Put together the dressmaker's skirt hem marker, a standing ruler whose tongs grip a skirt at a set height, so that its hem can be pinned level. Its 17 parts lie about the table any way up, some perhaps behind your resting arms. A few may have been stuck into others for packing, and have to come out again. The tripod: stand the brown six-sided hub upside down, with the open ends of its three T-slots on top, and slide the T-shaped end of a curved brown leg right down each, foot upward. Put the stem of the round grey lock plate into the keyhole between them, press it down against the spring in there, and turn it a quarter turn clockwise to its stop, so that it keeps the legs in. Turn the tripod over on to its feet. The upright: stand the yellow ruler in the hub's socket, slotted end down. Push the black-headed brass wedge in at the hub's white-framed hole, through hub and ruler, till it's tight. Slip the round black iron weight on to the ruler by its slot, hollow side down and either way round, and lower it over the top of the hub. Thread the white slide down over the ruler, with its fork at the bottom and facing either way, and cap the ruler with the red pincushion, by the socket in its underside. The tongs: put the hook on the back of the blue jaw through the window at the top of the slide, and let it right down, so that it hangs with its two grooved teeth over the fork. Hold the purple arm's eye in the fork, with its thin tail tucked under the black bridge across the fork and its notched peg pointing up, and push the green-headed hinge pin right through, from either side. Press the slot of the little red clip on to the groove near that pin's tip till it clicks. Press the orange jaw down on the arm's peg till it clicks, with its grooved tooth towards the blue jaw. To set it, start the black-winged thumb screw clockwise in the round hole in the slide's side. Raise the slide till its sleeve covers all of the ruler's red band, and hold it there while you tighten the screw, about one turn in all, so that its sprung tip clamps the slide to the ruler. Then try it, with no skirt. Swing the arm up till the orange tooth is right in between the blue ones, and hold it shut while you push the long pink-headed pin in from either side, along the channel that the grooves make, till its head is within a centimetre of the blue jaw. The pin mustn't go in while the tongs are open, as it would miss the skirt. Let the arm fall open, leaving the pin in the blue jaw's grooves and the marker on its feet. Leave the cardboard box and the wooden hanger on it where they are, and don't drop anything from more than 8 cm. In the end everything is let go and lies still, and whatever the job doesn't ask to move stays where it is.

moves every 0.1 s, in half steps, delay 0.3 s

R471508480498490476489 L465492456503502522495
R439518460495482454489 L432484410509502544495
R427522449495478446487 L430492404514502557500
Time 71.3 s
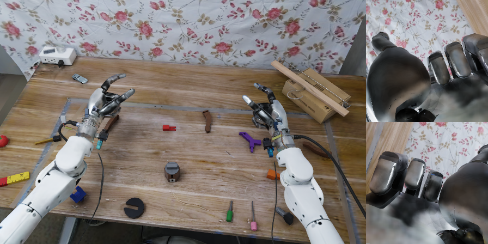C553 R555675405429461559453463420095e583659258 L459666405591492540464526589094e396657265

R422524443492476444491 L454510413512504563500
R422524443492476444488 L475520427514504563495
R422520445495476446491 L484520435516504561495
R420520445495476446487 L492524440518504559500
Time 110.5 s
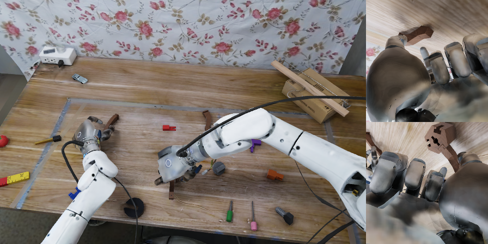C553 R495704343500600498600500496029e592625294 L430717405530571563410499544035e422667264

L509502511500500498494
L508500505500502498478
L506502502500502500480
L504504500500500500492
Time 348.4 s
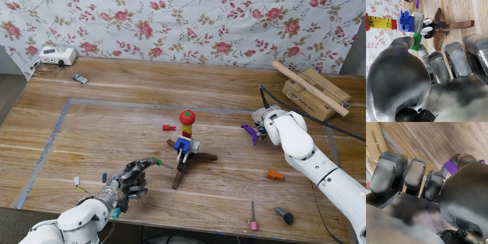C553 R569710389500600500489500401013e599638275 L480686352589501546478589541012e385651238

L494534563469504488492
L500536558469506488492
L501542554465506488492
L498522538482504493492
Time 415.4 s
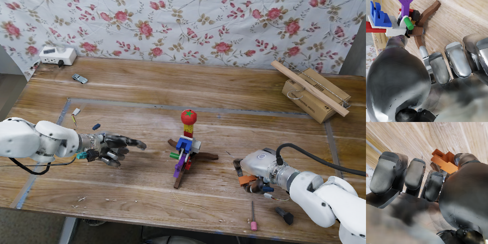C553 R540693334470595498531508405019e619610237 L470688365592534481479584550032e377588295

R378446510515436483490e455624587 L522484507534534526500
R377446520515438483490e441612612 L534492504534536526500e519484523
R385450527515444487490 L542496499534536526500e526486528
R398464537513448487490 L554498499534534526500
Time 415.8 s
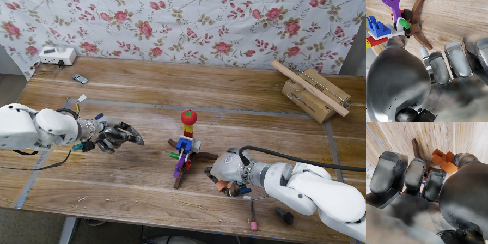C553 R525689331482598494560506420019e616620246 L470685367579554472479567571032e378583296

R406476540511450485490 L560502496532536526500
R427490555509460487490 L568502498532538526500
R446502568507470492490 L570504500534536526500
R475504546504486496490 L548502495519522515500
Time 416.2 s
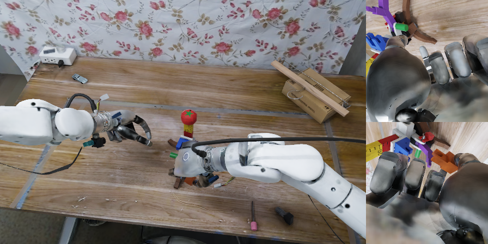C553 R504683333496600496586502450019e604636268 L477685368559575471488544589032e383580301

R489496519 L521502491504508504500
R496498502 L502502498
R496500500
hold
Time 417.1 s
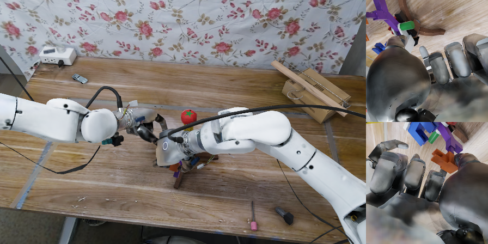C553 R496684343501600500594499465019e593636284 L487685367543587475501527596032e392576309

R502504502
R504508504500500502490
R506510506
R508508501
R506504502
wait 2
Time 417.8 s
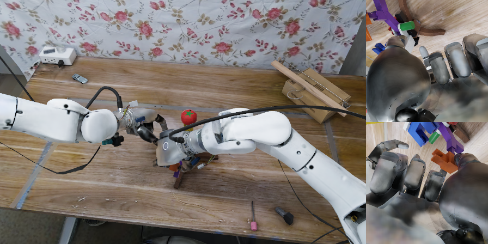C553 R496685343500600500594500466019e593636284 L487685367543587475501527596032e392576309

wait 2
R502504502502500500490
R502508504
R502510502
R502510504
R502506504
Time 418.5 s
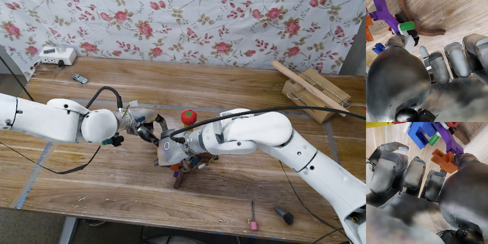C553 R496686344500600501594500466019e594636283 L487685367543587475501527596032e392576309

hold
hold
hold
R500504502500498502490
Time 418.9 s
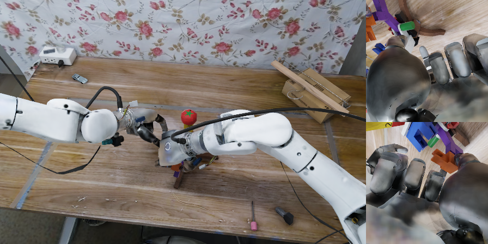C553 R497687344500600501594500466019e594637283 L487685367543587475501527596032e392576309

R500508504
R504512506
R504512506
R502512506
R502512504
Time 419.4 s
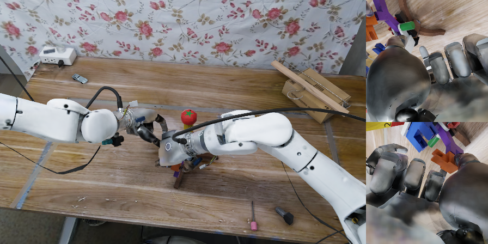C553 R497687345499600501594501467019e594637283 L487685367543587475501527596032e392576309

R500508502
R500504502
R502504502
R502504502
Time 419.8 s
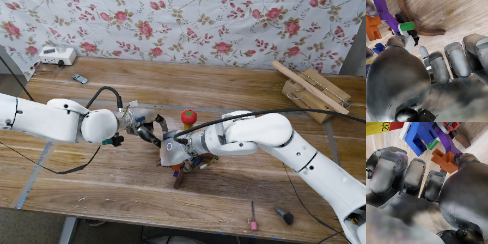C553 R497689346499600501594501467019e594637283 L487685367543587475501527596032e392576309

R502502502
R502502502
R502502502
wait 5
R502500502500500500525
R500500500500500500525
R500500500500500500516
R494494494
R494472494
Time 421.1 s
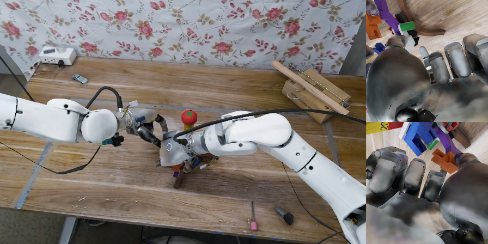C553 R498690346500600501594500466028e593637283 L487685367543587475501527596032e392576309

R496452496
R500440504
R502436506
R500460506
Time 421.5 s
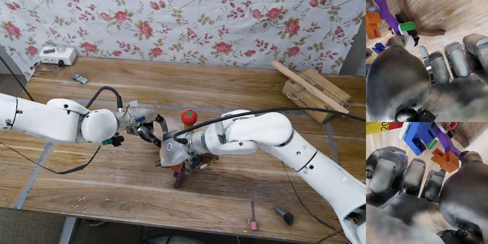C553 R497688345500600499594500467037e594636283 L487685367543587475501527596032e392576309

R500482506
R500496502
hold
hold
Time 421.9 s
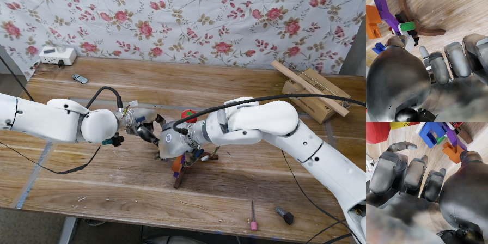C553 R497679345499600500594501467037e595633285 L487685367543587475501527596032e392576309

hold
R491488491493508514500
R483480479486516529500
R486482475482520533500
R488486471480520533500
R494482474480524537500
R499480478480528539500
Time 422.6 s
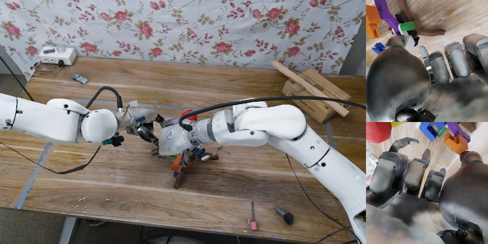C553 R495675344486599495591511460037e597635281 L487685367543587475501527596032e392576309

R511482485478532539500
R519482489476534540500
R536488498476538536500
R544494503476540536500
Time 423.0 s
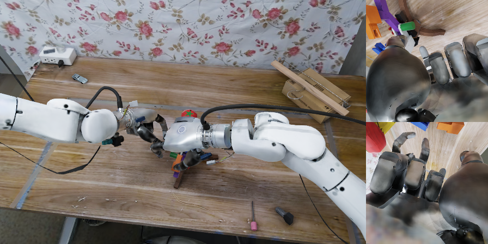C553 R493668340458590488577528442037e603638268 L487685367543587475501527596032e392576309

R557504508476544534500
R567514510476544530500
R579528509476546526500
R587538509475550524500
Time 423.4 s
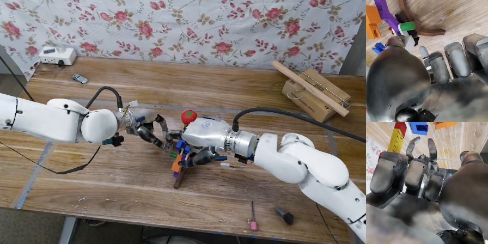C553 R500663343429570492544535417037e609637249 L487685367543587475501527596032e392576309

R596552502475552520500
R602560496477552517500
R611572485477552513500
R615580479477552511500
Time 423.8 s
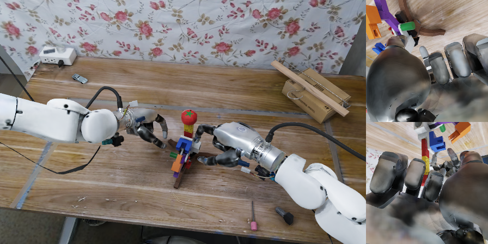C553 R515666347419558507511528405037e610636233 L487685367543587475501527596032e392576309

R614582467478552507500
R613582457478550503500
R605578447480544499500
R599572444482540495500
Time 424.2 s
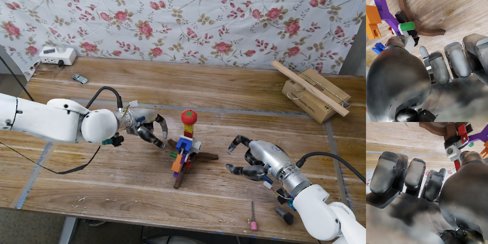C553 R537678346421553530473514405037e607637214 L487685367543587475501527596032e392576309

R585562443484536495500
R575552443486532495500
R565542446488526495500e485480459
R559536448490522493500e490480465
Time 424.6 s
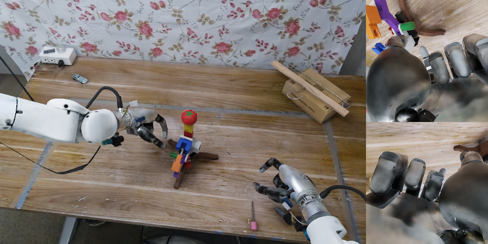C553 R559693337434559546446504416037e600637199 L487685367543587475501527596032e392576309

R555534448490520493500
R553534449490520493500
R553534451492520493500
R551532451492520493500
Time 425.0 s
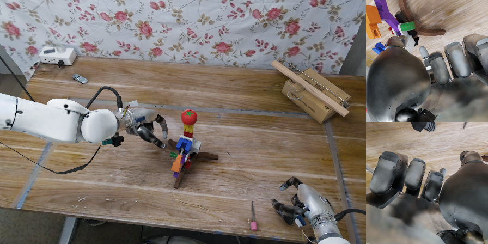C553 R572700328445566552431500427037e597634191 L487685367543587475501527596032e392576309

R530522466494512496500
R507510486
R498502496
hold
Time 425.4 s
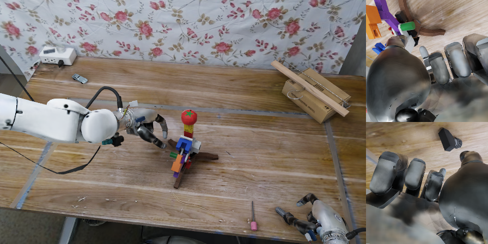C553 R583707319457572554422500437037e594632186 L487685367543587475501527596032e392576309

hold
R503528490500502500496
R507552480
R503560484
R498548498498500502500
R491532513500500502493
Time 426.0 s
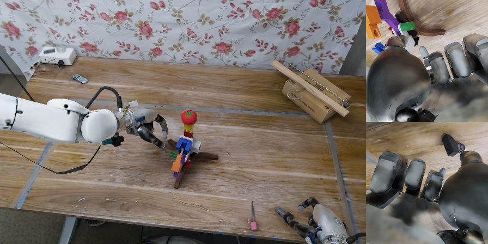C553 R583710318457572555422501438037e593633185 L487685367543587475501527596032e392576309

R489524519500500500493
R489512519500500500492
R495504514500500500494
R499500508502500500478
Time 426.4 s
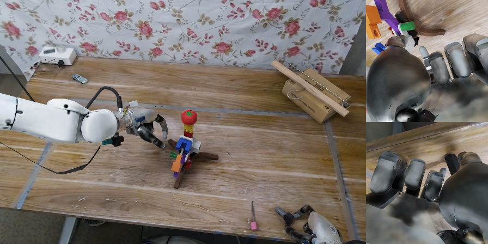C553 R582719317457572554421499438030e592635186 L487685367543587475501527596032e392576309

R500502504500500500480
R500502502500500500493
R500500502500500500493
R500500500500500500493
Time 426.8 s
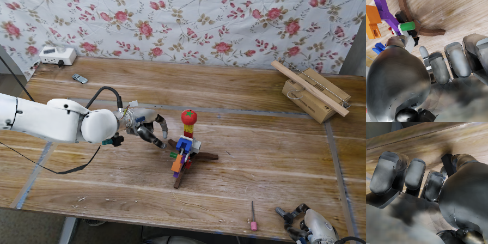C553 R581720319457571555421500438011e591638188 L487685367543587475501527596032e392576309

R500476500
R500450500
R502434502
R502434500
R502462498
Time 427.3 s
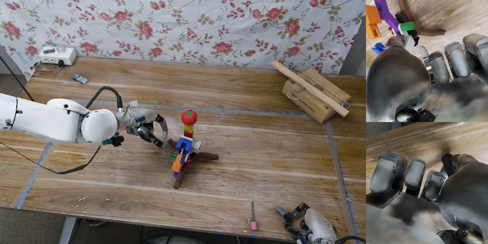C553 R581715319456571555421499438011e592637188 L487685367543587475501527596032e392576309

R500486498
hold
hold
hold
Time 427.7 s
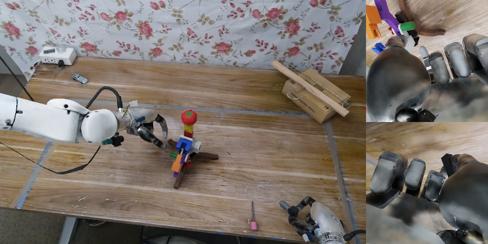C553 R581707319456571555421500438011e593634186 L487685367543587475501527596032e392576309

R462480532497490510493 L458488507507500478506
R422460565493480520493 L419474513511500455506
R406436594495474522493 L393492517509492447509
R406434598497474522493 L409504518509490447507
R406434598497474522493 L456524509509494447508
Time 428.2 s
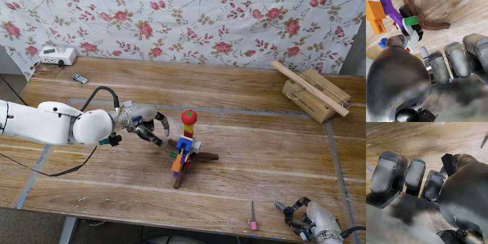C553 R575707321450571550424492435011e595635190 L486681367552582477508522597036e388580305

R406438598498474524493 L494540506511496447506
R412436598497474522493 L542562493509500451500
R414438596497476522493 L571576485507500455500
R423442589499480518493 L585572479506502462500
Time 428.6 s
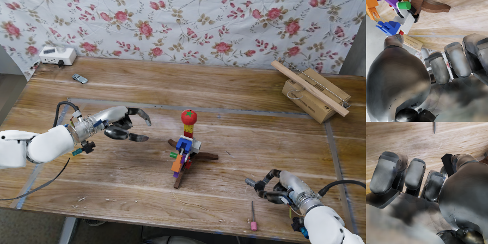C553 R553696339427561532443473423011e602642212 L474678372584552487511506599047e381600297

R431448579499482516493 L583564479504504468500
R440456568499484516493 L551540485503502484500
R446460562499484514493 L523522490e517534489
R466474538501492508493 L502504500e497510492
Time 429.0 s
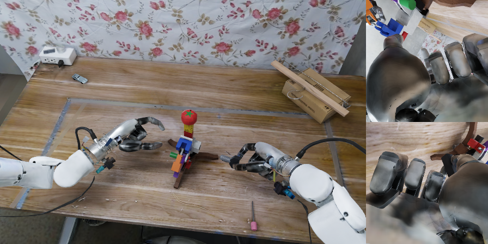C553 R538688352416551519458463417011e603646232 L485687371595530490512497599047e393622303

R489484521 L496496504
R498496506
hold
hold
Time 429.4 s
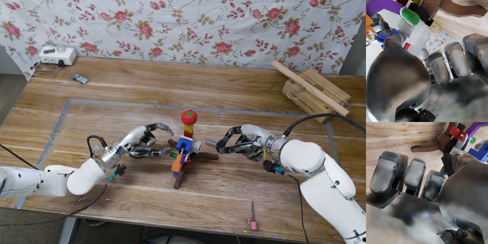C553 R530682361411545511468459414011e602648245 L490691370596525489512496599047e399631302

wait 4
L520508507
L539516510
L542516505498502498500
L538514500
L530510500
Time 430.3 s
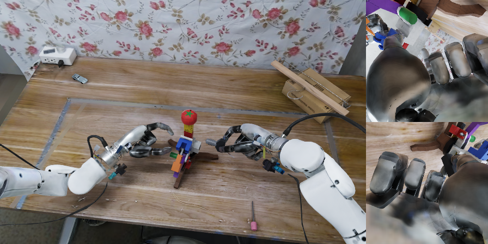C553 R529682361411545512468459414011e602648245 L492692371596526490511496599047e400632302

L528508498
L518506499
L516504499500500500494
L514504499500500500494
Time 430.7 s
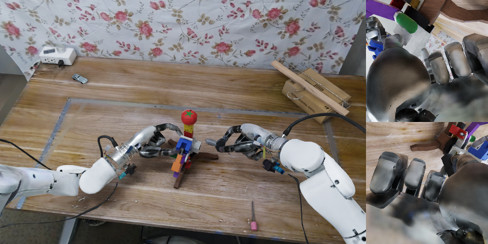C553 R529682361411545512468459414011e602648245 L498694372596525489512496599047e406635303

L518502497
L516504497
L512498499500500498493
L510496499500500500493
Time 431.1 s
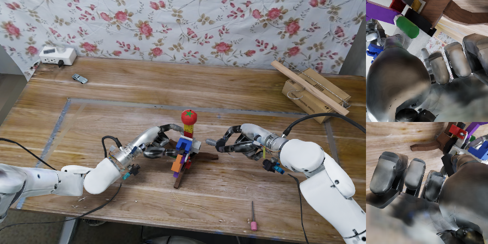C553 R529682361411545512468459414011e602648245 L501695372596525489512496599045e407636304

L506496502500498500463
L502496500500500500466
L498500500500500500477
L498500502500500500477
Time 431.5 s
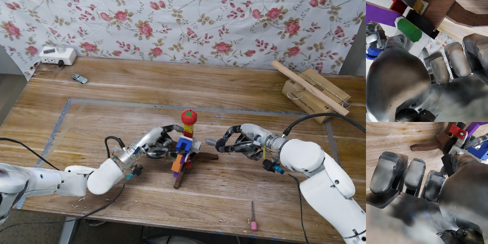C553 R529682361411545512468459414011e602648245 L503695371596525489512496599032e408636304

L498500500500500500477
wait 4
L500482500
L500464500
L500450502
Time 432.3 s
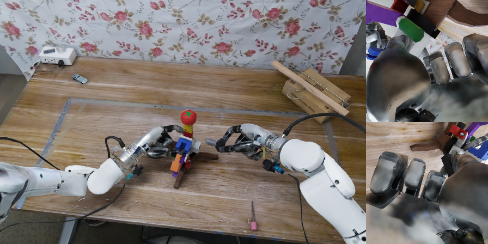C553 R529682361411545512468459414011e602648245 L503694371596525489512496599028e407634304

L500448502
L500450502
L500450502
L500466502e478484495
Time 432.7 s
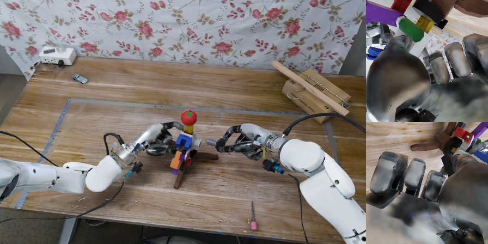C553 R529682361411545512468459414011e602648245 L504688371596525489512497599028e403629305

L500484502e488498493
L498494502
L500496502
L502496502
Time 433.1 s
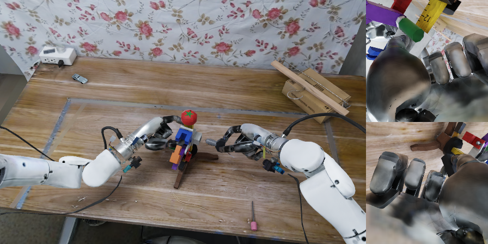C553 R529682361411545512468459414011e602648245 L503682371596526489512497599028e399625306

L502496502
hold
hold
R494500500
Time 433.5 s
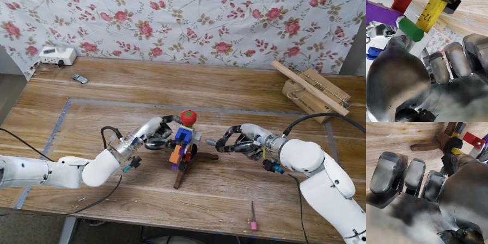C553 R529682361411545512468459414011e602648245 L503682371596525489512497599028e398625305

R488500503
R484500503
R482498503500502500493
R482498503
R488498501
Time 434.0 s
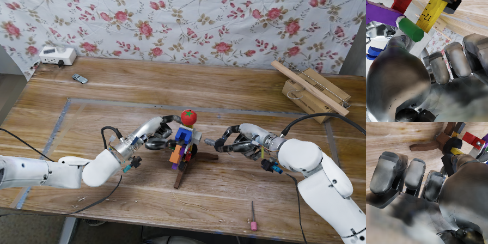C553 R528682361411545512468459414011e601648246 L503682371596525489512497599028e398625305

R496498500
hold
hold
hold
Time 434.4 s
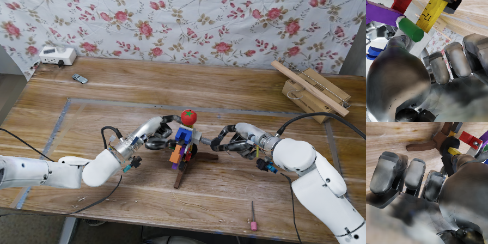C553 R526682362412545512467459415011e600649247 L503681371596525489512497599028e398625305

R494500502
R488498505
R488498505
R488498505
R488500505
R490500503
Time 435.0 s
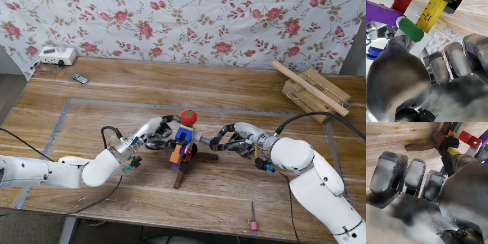C553 R525682362412545513467459415011e599649248 L503681371596525489512497599028e398625305

R494500500
hold
hold
hold
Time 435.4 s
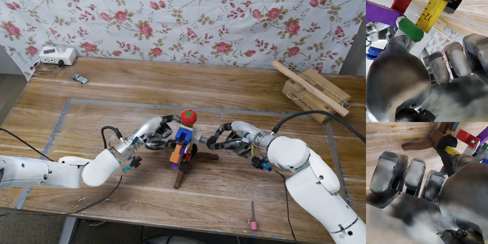C553 R523682363412545513467459415011e599650250 L503681371596525489512497599028e398625305

R496500502
R492500503
R492500504
R492500504500500502493
R494500502
hold
